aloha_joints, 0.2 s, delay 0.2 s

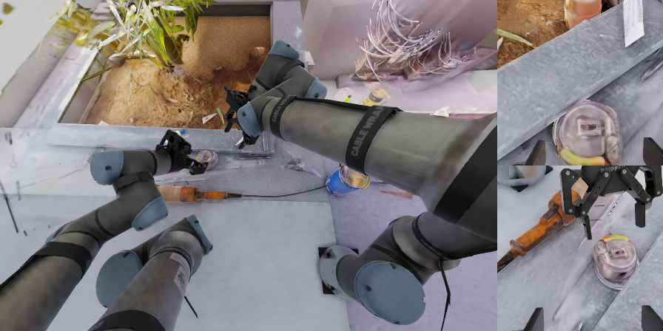R joints -51 -111 -104 -56 130 -91, 422 82 136, -41 50 -76, 78 63 0, 87. L joints -57 -69 -158 -30 58 66, 373 218 77, 46 -34 -82, -60 -80 0, 87. Camera 116 4 648, 37 3 -93, 3 -100 -2
[-0.991, -1.199, -2.759, -0.519, 1.007, 1.146, 1.00, -0.894, -1.929, -1.808, -0.985, 2.268, -1.584, 1.00]

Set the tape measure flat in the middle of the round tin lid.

[-0.983, -1.158, -2.747, -0.574, 1.004, 1.154, 1.00, -0.894, -1.929, -1.808, -0.985, 2.268, -1.584, 1.00]
